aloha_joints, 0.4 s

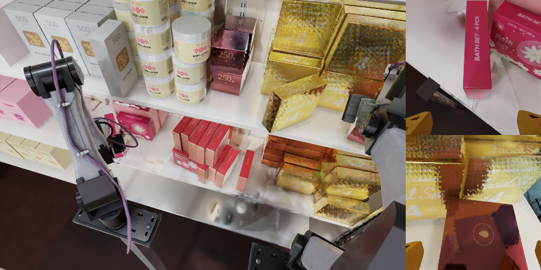R joints -15 64 44 -11 6 -10, 343 -332 102, 80 -33 -49, -26 -94 20, 93. L joints 42 140 26 73 5 4, 272 450 -226, 61 45 -66, 59 -81 -1, 67. Camera -140 -46 498, 59 18 -78, 29 -96 0
[0.740, 2.445, 0.448, 1.279, 0.083, 0.078, 0.72, -0.267, 1.112, 0.772, -0.184, 0.109, -0.174, 1.00]

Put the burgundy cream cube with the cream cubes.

[0.740, 2.445, 0.448, 1.279, 0.083, 0.078, 0.73, -0.274, 1.204, 0.768, -0.063, 0.096, -0.181, 1.00]
